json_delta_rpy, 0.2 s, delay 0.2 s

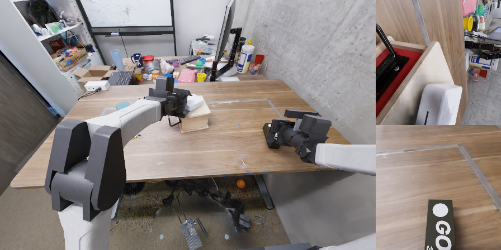R 428 -382 52, 86 -19 -48, -21 -98 0, 71. L 579 -1 151, 77 -35 -53, 49 -20 85, 69. Camera 71 42 542, 69 -5 -73, -8 -100 -1

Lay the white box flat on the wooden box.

{"right": {"position": {"x": 8.1, "y": -1.9, "z": -11.3}, "grip": 0.99}, "left": {"position": {"x": -1.2, "y": 1.1, "z": -0.3}, "rotation": {"roll": 1.3, "pitch": 3.5, "yaw": 0.0}, "grip": 0.95}}
